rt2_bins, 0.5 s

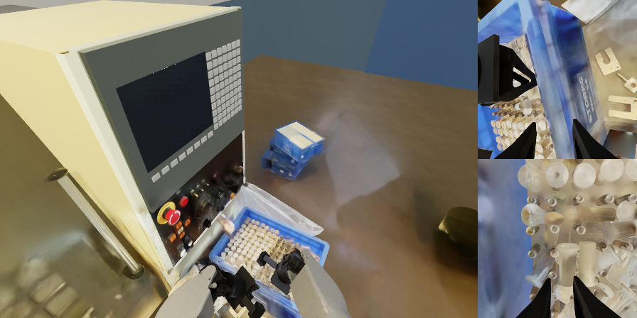R 519 -58 143, 15 23 -96, 84 -54 0, 19. L 459 32 225, 18 -54 -82, -57 62 -53, 31. Base. Camera 155 61 1049, 76 1 -65, -1 -100 -3

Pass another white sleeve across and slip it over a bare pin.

0 131 128 129 128 127 127 202 128 128 128 128 128 128 164 128 128 128
